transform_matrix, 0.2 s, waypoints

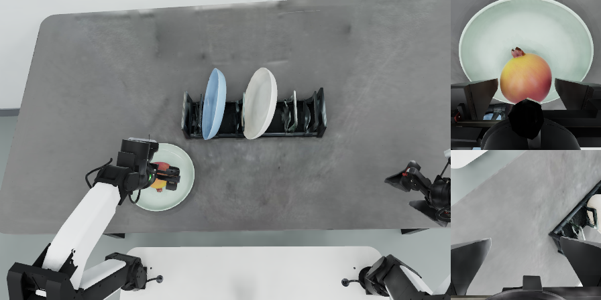R 183 -323 174, 28 47 -84, 45 70 55, 87. L 268 256 51, 35 -6 -94, 18 98 0, 86. Camera -1 0 916, 36 8 -93, 2 -100 -7
right matrix: -0.847 0.449 0.285 0.183 0.531 0.705 0.471 -0.323 0.011 0.550 -0.835 0.174; gripper: 0.087
left matrix: -0.920 0.179 0.348 0.268 0.167 0.984 -0.064 0.256 -0.354 -0.001 -0.935 0.051; gripper: 0.086

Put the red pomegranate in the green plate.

right matrix: -0.844 0.453 0.288 0.183 0.537 0.698 0.474 -0.322 0.014 0.554 -0.832 0.175; gripper: 0.088
left matrix: -0.920 0.181 0.347 0.262 0.167 0.983 -0.070 0.256 -0.353 -0.006 -0.935 0.065; gripper: 0.088
